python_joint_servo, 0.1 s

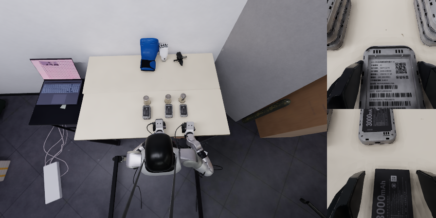R joints 20 -41 5 -42 52 33 -32, 231 -208 31, 81 -5 -59, -6 -100 -1, 61. L joints -17 7 -50 -19 -48 34 74, 259 7 22, 81 0 -59, -1 -100 -1, 63. Camera 0 -15 1006, 35 -2 -94, -6 -100 0
right.servo_j([0.340, -0.708, 0.084, -0.731, 0.916, 0.583, -0.559])
right.gripper.move(0.061)
left.servo_j([-0.296, 0.130, -0.866, -0.339, -0.833, 0.595, 1.298])
left.gripper.move(0.063)

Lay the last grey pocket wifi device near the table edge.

right.gripper.move(0.060)
left.servo_j([-0.300, 0.139, -0.865, -0.344, -0.833, 0.585, 1.295])
left.gripper.move(0.052)
